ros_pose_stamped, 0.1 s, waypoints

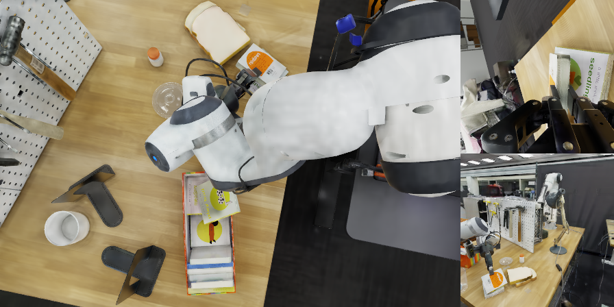R 470 -21 68, -43 -73 -53, 30 44 -85, 15. Camera 455 297 1063, 3 -13 -99, -98 -21 0
pose: {position: {x: 0.4697, y: -0.0209, z: 0.0684}, orientation: {x: -0.242, y: -0.841, z: 0.468, w: 0.120}}
gripper: {position: 0.0150}

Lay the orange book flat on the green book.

pose: {position: {x: 0.4605, y: -0.0188, z: 0.0707}, orientation: {x: -0.250, y: -0.839, z: 0.462, w: 0.144}}
gripper: {position: 0.0003}
